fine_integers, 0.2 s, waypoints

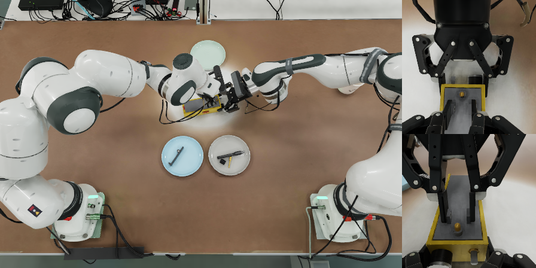R 458 -50 19, -16 83 -53, 98 20 1, 71. L 453 -28 62, 9 -32 -94, -98 -20 -2, 31. Camera -91 17 1055, 35 1 -94, 0 -100 -1
45782,-5035,1906,-14130,-17441,-7961,7124,45319,-2763,6160,22581,-18412,4094,3124

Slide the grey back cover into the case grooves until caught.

45584,-4788,1010,-14237,-17362,-7846,3048,44838,-3284,6150,22622,-18219,4019,38
